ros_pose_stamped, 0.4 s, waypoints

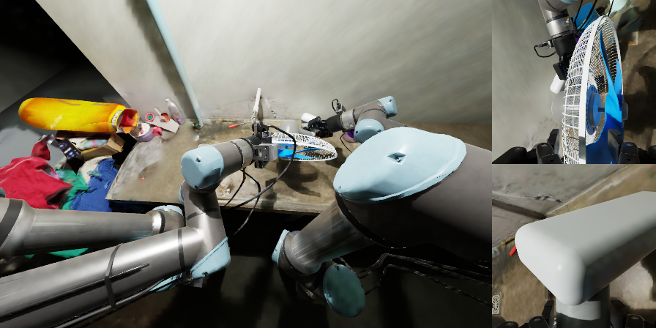R 635 -281 176, 29 61 -74, -9 -75 -65, 61. L 412 -58 356, 67 -49 -55, -67 -10 -73, 56. Camera 91 -16 746, 50 8 -86, 8 -100 -5
right_pose: {position: {x: 0.6353, y: -0.2808, z: 0.1761}, orientation: {x: -0.928, y: 0.094, z: -0.119, w: 0.340}}
right_gripper: {position: 0.0614}
left_pose: {position: {x: 0.4119, y: -0.0578, z: 0.3557}, orientation: {x: -0.579, y: 0.664, z: -0.460, w: 0.104}}
left_gripper: {position: 0.0563}

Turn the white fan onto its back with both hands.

right_pose: {position: {x: 0.6354, y: -0.2806, z: 0.1762}, orientation: {x: -0.928, y: 0.095, z: -0.119, w: 0.341}}
right_gripper: {position: 0.0225}
left_pose: {position: {x: 0.4137, y: -0.0929, z: 0.3560}, orientation: {x: -0.587, y: 0.679, z: -0.411, w: 0.157}}
left_gripper: {position: 0.0559}
